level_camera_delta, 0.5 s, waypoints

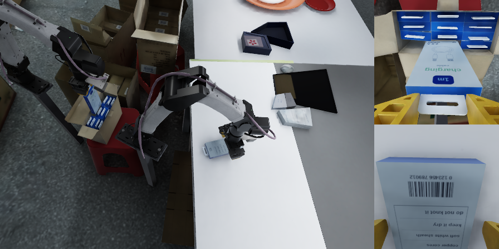R 239 843 371, 2 100 0, 29 -1 -96, 86. L -371 779 590, -6 100 3, -24 2 -97, 40. Camera 865, 6 87 48, 100 -7 0

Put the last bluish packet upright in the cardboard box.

R489506500500500503501 L500500500500500500495
